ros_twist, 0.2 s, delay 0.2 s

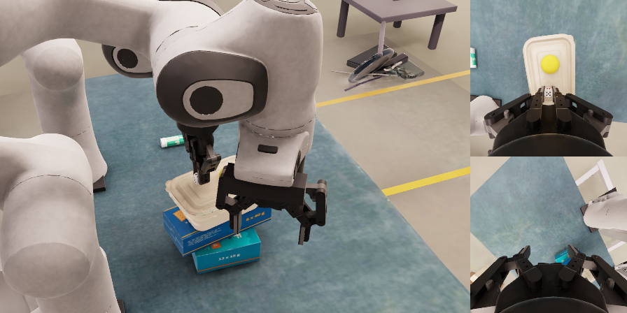R 281 -324 283, 0 0 -100, -86 50 0, 83. L 241 -77 208, 2 2 -100, 17 -98 -2, 16. Camera 91 -769 783, 24 76 -61, 96 -29 1

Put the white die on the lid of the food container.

right_twist: {linear: {x: -0.002, y: -0.002, z: -0.002}, angular: {x: 0.00, y: 0.00, z: 0.00}}
right_gripper: {position: 0.084}
left_twist: {linear: {x: 0.000, y: 0.000, z: 0.000}, angular: {x: 0.00, y: 0.00, z: -0.01}}
left_gripper: {position: 0.000}
